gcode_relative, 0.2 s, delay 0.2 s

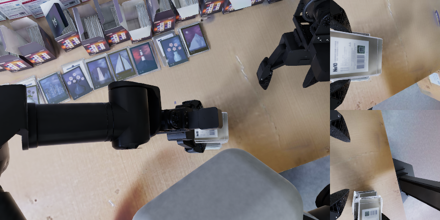R 257 -312 257, -43 12 -90, 27 96 0, 92. L 236 -115 118, -15 -52 -84, -96 28 0, 84. Camera 187 21 1020, 15 -5 -99, -32 -95 0

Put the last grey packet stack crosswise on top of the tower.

T1 G91 G1 X0.0 Y0.0 Z0.0 A0.0 B0.0 C0.0 S92.4
T2 G91 G1 X-0.4 Y0.4 Z-0.3 A-0.4 B0.1 C0.1 S92.4
